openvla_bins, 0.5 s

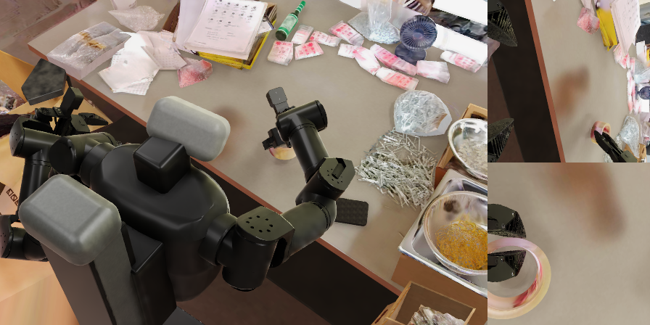R 88 -57 1935, -23 17 96, 90 -33 27, 16. L -379 -85 1825, 70 4 72, 53 65 -55, 92. Camera 1517, 0 -64 -77

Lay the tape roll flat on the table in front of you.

129 137 141 128 128 128 0 128 128 128 128 128 128 255
